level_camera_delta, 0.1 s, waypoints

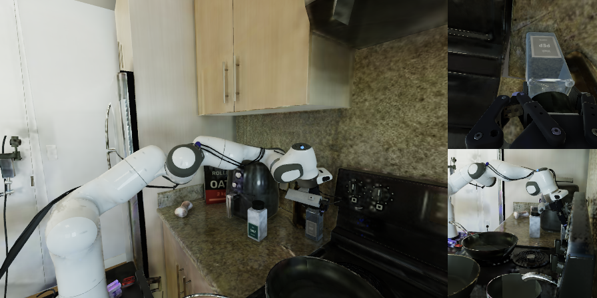R 401 404 807, 32 90 28, -67 1 74, 58. Camera 530, 0 14 99, 100 2 0

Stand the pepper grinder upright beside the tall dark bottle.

R502504503502500500461
